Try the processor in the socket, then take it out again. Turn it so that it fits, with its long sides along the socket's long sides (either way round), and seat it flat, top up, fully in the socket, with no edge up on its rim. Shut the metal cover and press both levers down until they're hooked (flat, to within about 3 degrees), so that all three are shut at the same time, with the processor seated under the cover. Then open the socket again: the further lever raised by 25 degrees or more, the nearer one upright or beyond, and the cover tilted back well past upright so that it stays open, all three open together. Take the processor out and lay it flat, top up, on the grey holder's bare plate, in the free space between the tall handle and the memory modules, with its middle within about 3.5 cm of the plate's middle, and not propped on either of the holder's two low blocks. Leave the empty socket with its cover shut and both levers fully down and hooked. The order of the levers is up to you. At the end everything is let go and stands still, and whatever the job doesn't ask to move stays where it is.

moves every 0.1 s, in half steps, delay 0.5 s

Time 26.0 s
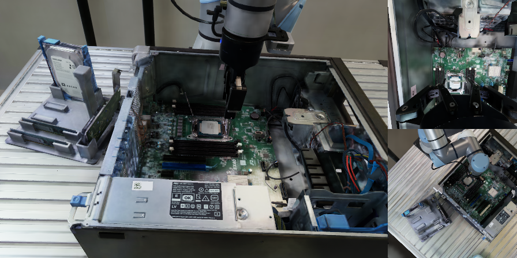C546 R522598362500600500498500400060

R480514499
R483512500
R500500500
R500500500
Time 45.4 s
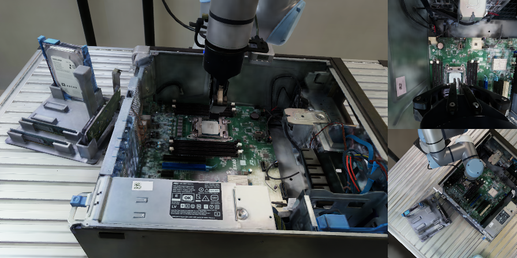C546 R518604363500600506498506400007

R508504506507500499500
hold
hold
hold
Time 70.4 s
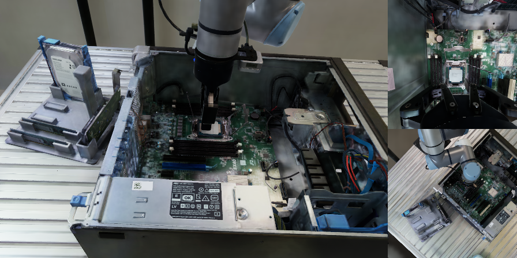C546 R512608362500600500498500400049

R500524500
R500518500
R500512500
R501510501
R500504500
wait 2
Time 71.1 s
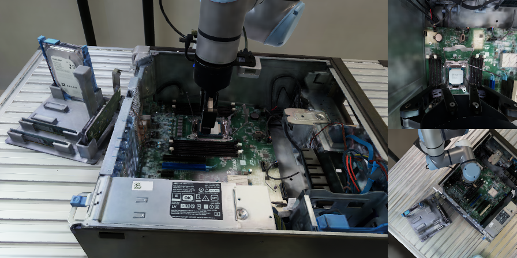C546 R512611362500600500498500400049

hold
R500500500500500500486
R500500500500500500486
R500500500500500500487
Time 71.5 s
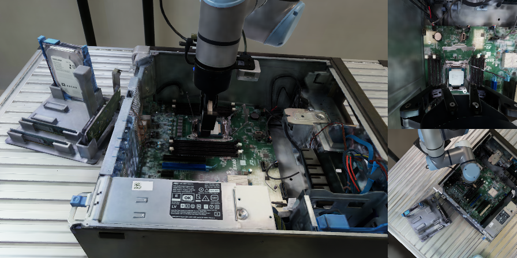C546 R512612362500600500498500400049

R500500500500500500494
R500500500500500500495
R500500500500500500495
hold
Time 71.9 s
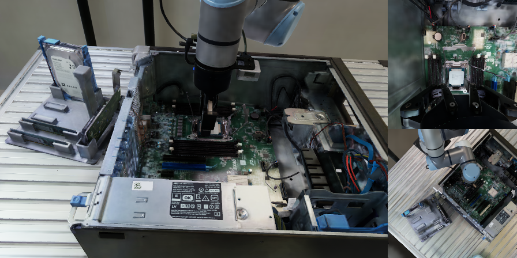C546 R512612362500600500498500400045

hold
hold
hold
hold
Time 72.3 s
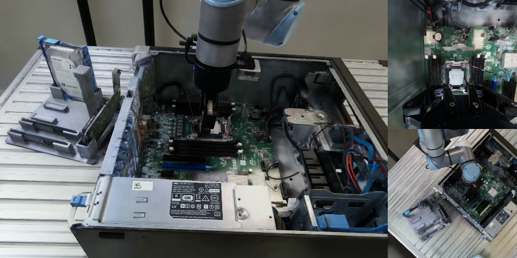C546 R512612363500600500498500400041

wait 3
R500490500
R500480500
R500472500
R500474500
R500484500
R500492500
hold
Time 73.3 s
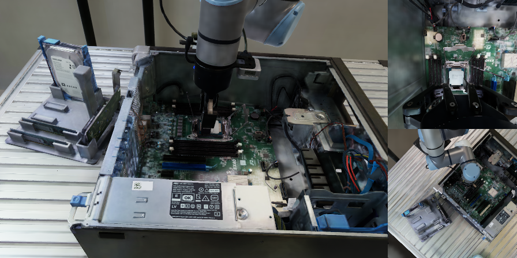C546 R512611363500600500498500400041

hold
hold
hold
R497490500
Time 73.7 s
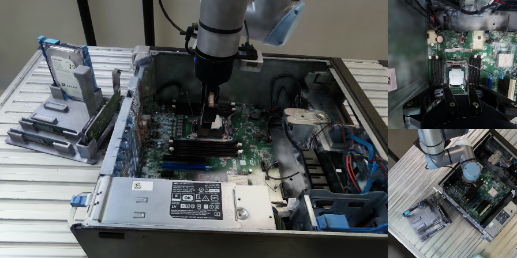C546 R512607363500600500498500400041

R496480498
R490450498
R486426500
R479394498
R476380498
R472370496
R470372498
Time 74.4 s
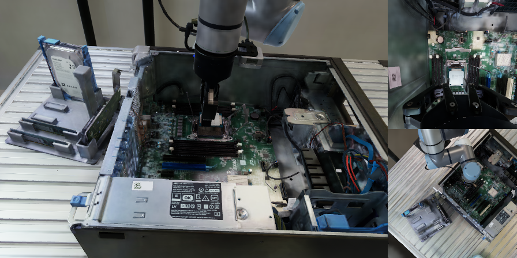C546 R512604363500600500498500400041

R450394500500502500490
R435414504500504500490
R405452507500508500490
R388472510500510500490
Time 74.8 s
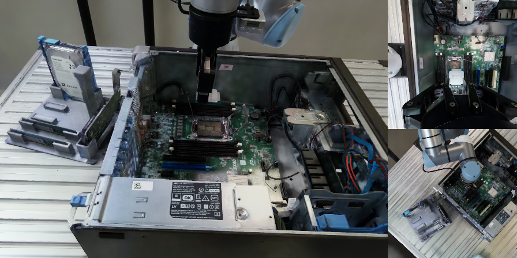C546 R508586362500600500498500400041

R371494512500512500490
R365498512500512500490
R364502510500512500490
R364502510500512500490
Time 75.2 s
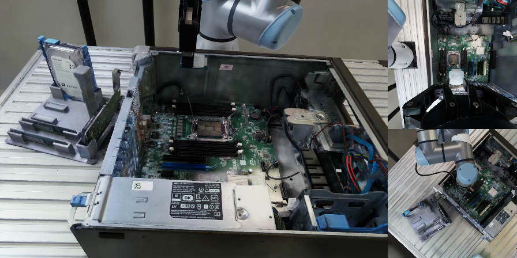C546 R498567362500600500496500400041

R365500512500512500490
R364500513500512500490
R364500513500512500490
R365502512500512500490
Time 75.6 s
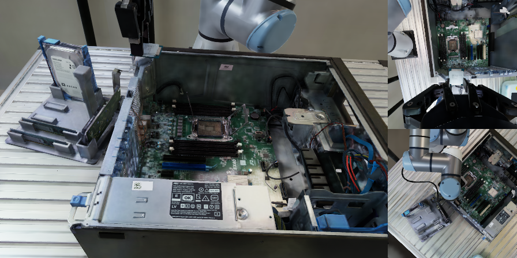C546 R475565364500600500489500401041

R375508511500510500490
R387514511500510500490
R422542508500506500490
R449566504
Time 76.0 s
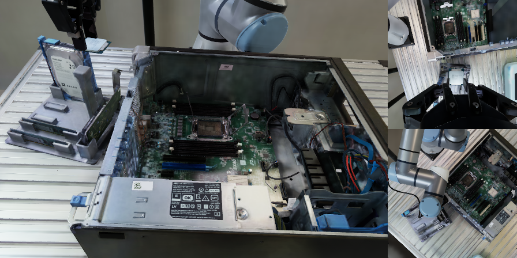C546 R447565367500600500480500402041

R482592501
R493600501
R501596501
R501586501
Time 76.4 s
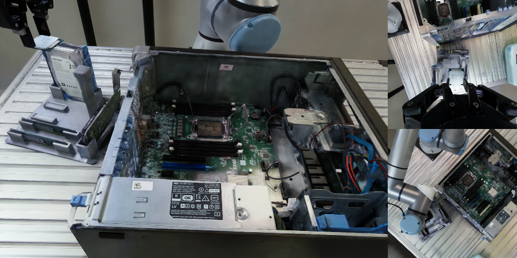C546 R426567369500600500474500403041

R501562501
R501544501
R501520501
R501512501
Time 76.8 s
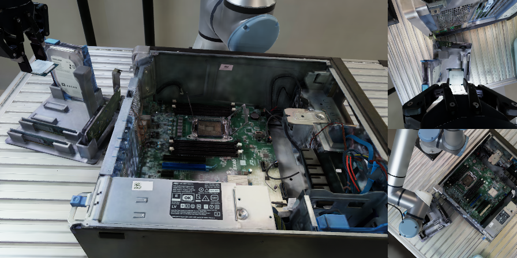C546 R424584369500600500474500403041

R501504501
hold
hold
hold
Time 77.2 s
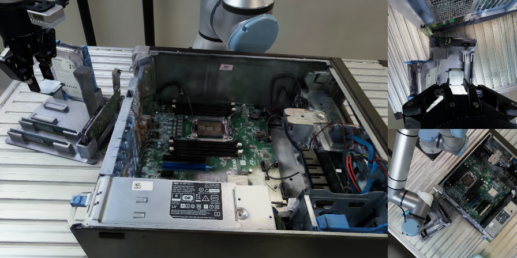C546 R424592369500600500474500403041

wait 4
R507514499
R514526498
R524548496
R531560495
R528566495
R521562496
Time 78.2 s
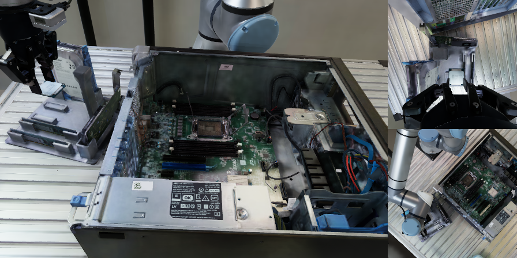C546 R424594369500600500474500403041

R510556499
R506554500
R500540500
R500530500
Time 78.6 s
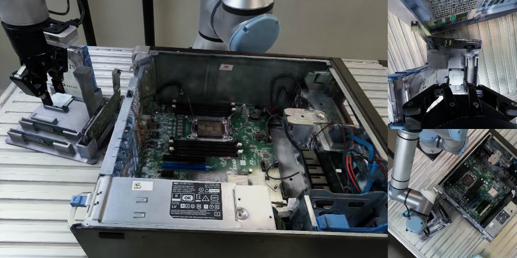C546 R428602368500600500474500403041

R500518500
R500516500
R500508500
hold
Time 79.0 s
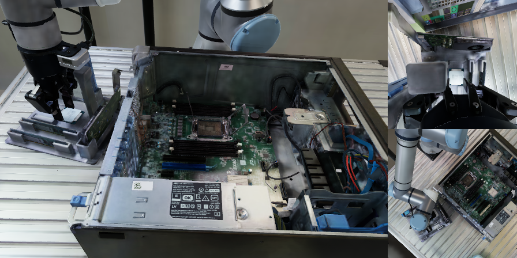C546 R430613368500600500474500403041

hold
hold
R500500500500500500514
R500500500500500500510
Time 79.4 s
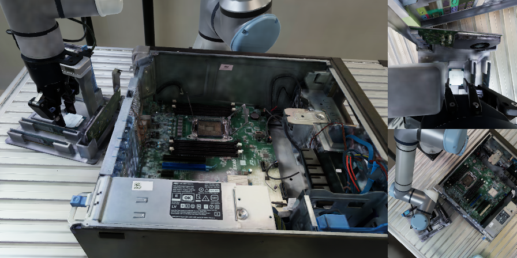C546 R430617368500600500474500403041

R500500500500500500510
hold
R500486500
R500470500
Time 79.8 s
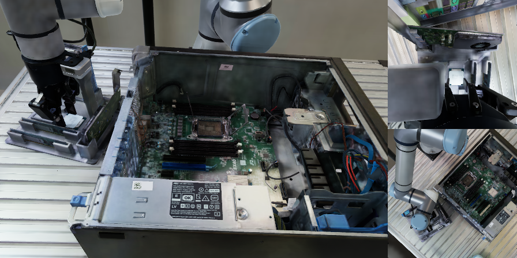C546 R430617368500600500474500403041

R499450499
R497440500
R497446500
R497456500
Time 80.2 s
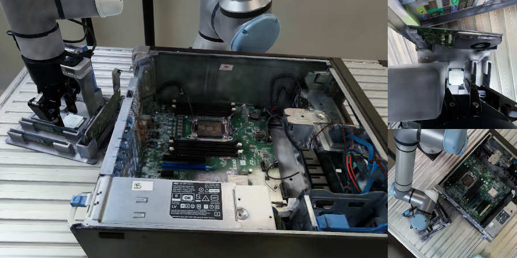C546 R430616368500600500474500403051

R499478499
R499488499
hold
hold
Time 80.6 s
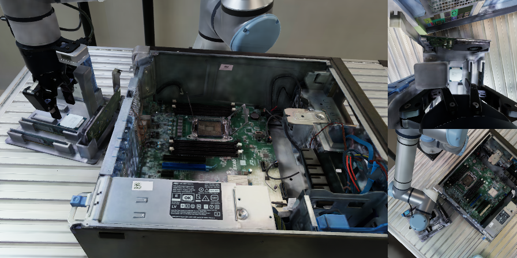C546 R430607368500600500474500403051

R499488499
R499476499
R497442500
R497418500
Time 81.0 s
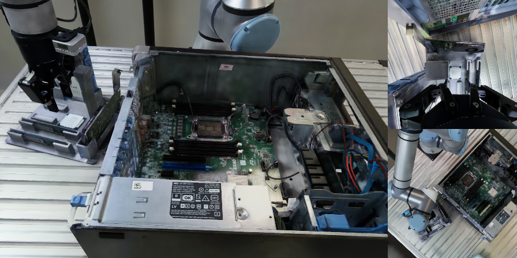C546 R430604368500600500474500403051

R497384500
R499370499
R507364499
R513372499
R551410496500496500500
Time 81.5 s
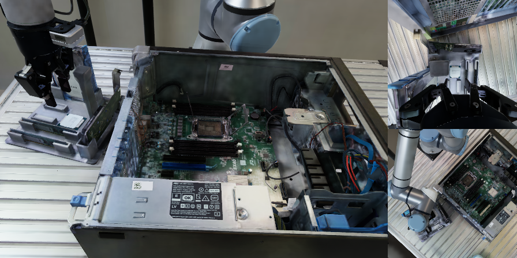C546 R430598368500600500474500403051

R582442494500492500500
R621478491500490500516
R632490491500490500516
R642500490500490500514
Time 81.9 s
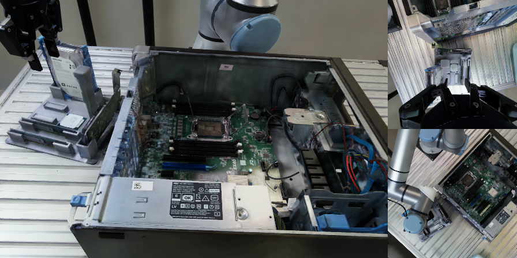C546 R431575368500600500474500403051

R642500490500490500500
R642500490500490500500
R642500490500488500500
R642500490500488500500
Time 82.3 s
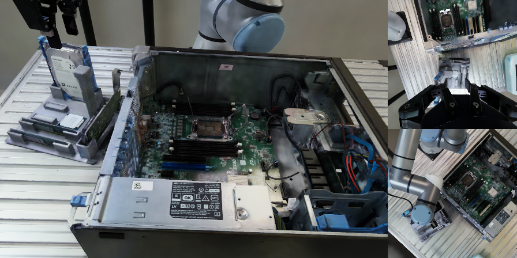C546 R450565366500600500479500402064

R642502490500490500500
R642502490501490501500
R642502490501490501500
R637508491500490500500
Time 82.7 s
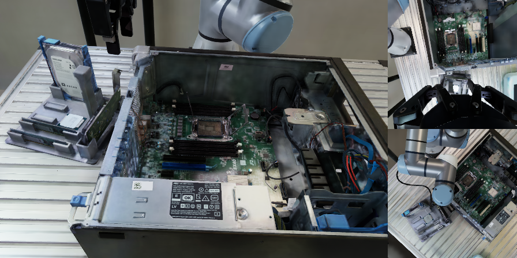C546 R476565364500600500486500401067

R630516492500492500500
R613542495500494500500
R599564497500494500500
R579592502
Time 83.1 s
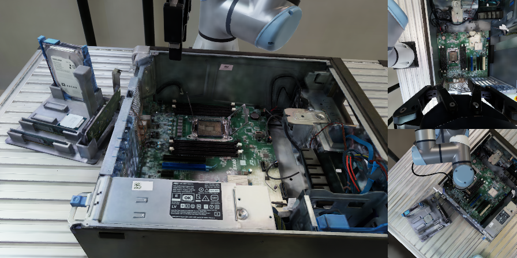C546 R499565363499600500492500400067

R569602503
R547600503
R530588502
R513564502
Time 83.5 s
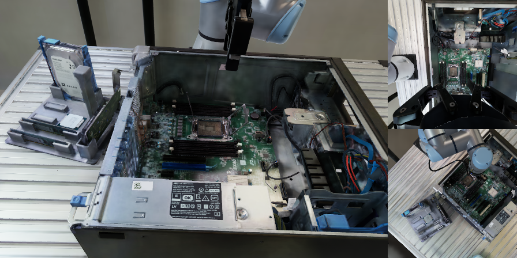C546 R524571361499600500497500400067

R504546502
R500522500
R500510500
hold
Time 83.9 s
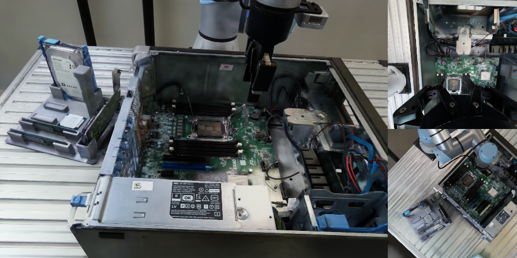C546 R534589362499600500498500400067

hold
hold
hold
R499516501
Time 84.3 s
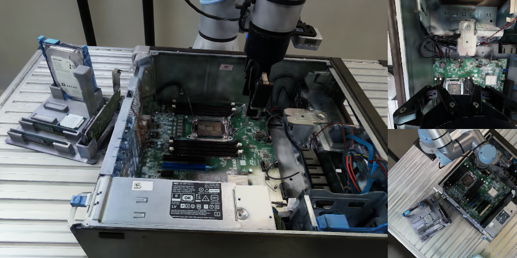C546 R534595362500600500498500400067

R499530501
R499534501
R500524500
R500514500
R500510500
R500506500
R499502501
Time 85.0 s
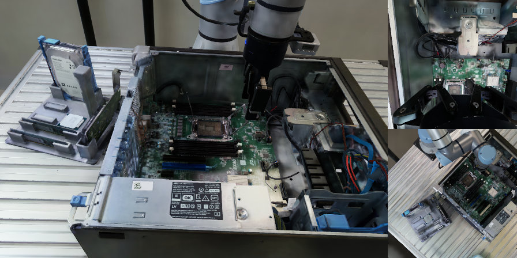C546 R534599362500600500498500400067

hold
hold
hold
hold
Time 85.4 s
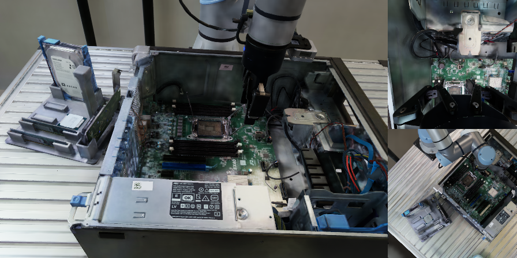C546 R534601362500600500498500400067

R501500501501500499486
R500500500500500500486
R501500499500500500487
R500500500500500500492
R500500500500500500492
R500500500500500500492
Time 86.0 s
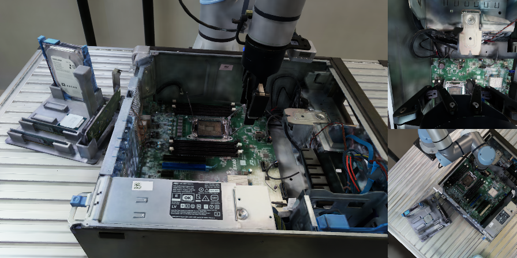C546 R534601362500600500498500400066

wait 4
R497498500
R492494500
R484490501
R479488501
R476488501
R473490501
R473492501
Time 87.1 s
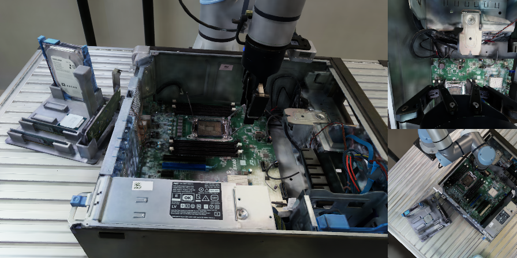C546 R534601362500600500498500400060

R473494501
R473496501
R472498502
R472500502
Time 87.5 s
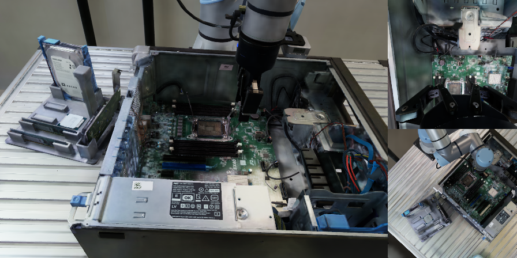C546 R530599362500600500498500400061

R473502501
R473504501
R473506501
R473510501
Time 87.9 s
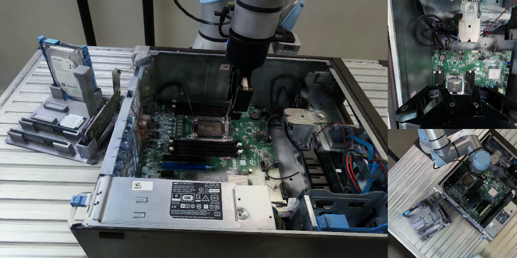C546 R525598362500600500498500400061

R473512501
R476514501
R479514501
R479516501
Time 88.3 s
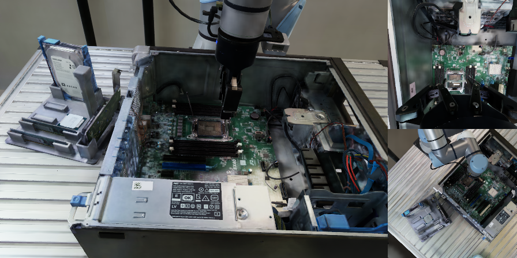C546 R521598362500600500498500400061

R479518501
R482520501
R484520501
R486522500
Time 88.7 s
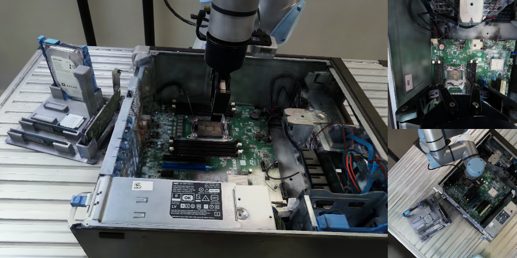C546 R516600362499600500498500400061

R487522501
R492516500
R494514500
R494516500
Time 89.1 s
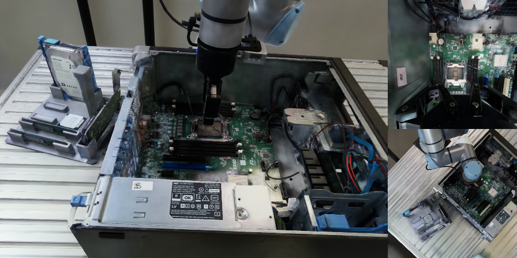C546 R512604362499600500498500400061

R494516500
R497514500
R499514501
R499514501
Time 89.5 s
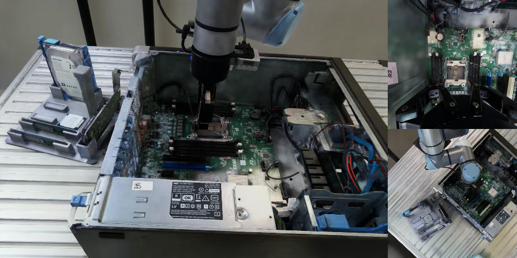C546 R510607362499600500498500400061

R499514501
R500508500
R500504500
R501500501501500499514
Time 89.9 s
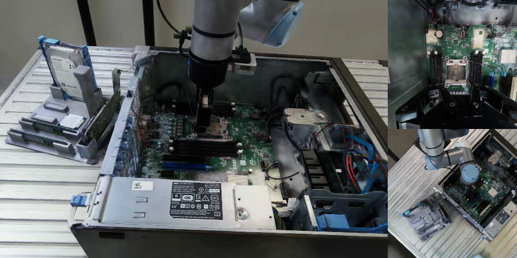C546 R509610362499600500498500400061

R501500501501500499507
R501500501500500500507
hold
R500488497
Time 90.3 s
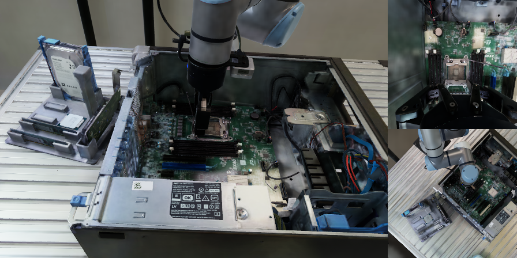C546 R509611363499600500498500400061

R500476500
R500466500
R500474500
R499486499
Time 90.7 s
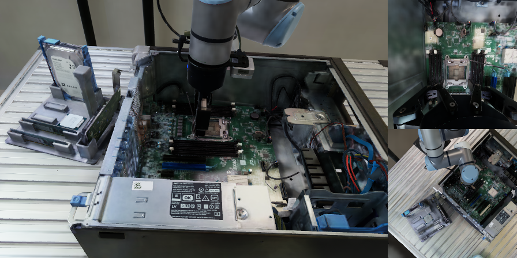C546 R509611363500600500498500400067

hold
hold
hold
R503486497500500500460
